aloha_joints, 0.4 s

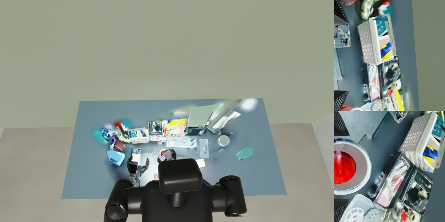R joints 3 -11 49 -83 -12 25 -14, 301 60 36, 55 38 -74, 58 -82 1, 99. L joints 47 17 -4 -114 10 4 3, 263 228 146, 80 -12 -58, -15 -99 -1, 103. Camera 39 38 1516, 39 -1 -92, -2 -100 0
[0.824, 0.298, -0.070, -1.986, 0.168, 0.072, 0.060, 1.00, 0.056, -0.201, 0.851, -1.456, -0.202, 0.433, -0.242, 0.96]

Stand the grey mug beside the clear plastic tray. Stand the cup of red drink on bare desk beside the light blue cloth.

[0.824, 0.298, -0.070, -1.986, 0.168, 0.072, 0.060, 1.00, 0.074, -0.220, 0.849, -1.511, -0.212, 0.468, -0.248, 1.00]
